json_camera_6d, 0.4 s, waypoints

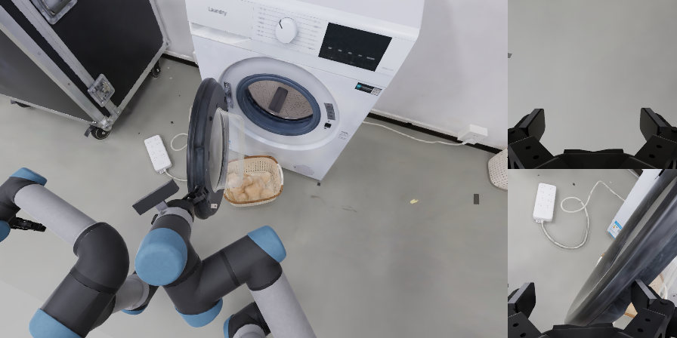R -190 80 648, -16 -22 96, 84 -54 2, 85. L -834 219 896, 0 42 91, 99 12 -5, 85. Camera 1214, 0 -42 -91
{"right": {"position": [-0.190, 0.080, 0.648], "rotation": [-0.512, -0.817, -0.266, 0.845, -0.535, 0.017], "gripper": 0.085}, "left": {"position": [-0.834, 0.219, 0.896], "rotation": [0.130, -0.898, 0.420, 0.991, 0.119, -0.054], "gripper": 0.085}}

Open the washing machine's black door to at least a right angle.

{"right": {"position": [-0.312, 0.055, 0.658], "rotation": [-0.462, -0.851, -0.250, 0.880, -0.475, -0.011], "gripper": 0.085}, "left": {"position": [-0.834, 0.219, 0.896], "rotation": [0.130, -0.898, 0.421, 0.991, 0.119, -0.053], "gripper": 0.085}}
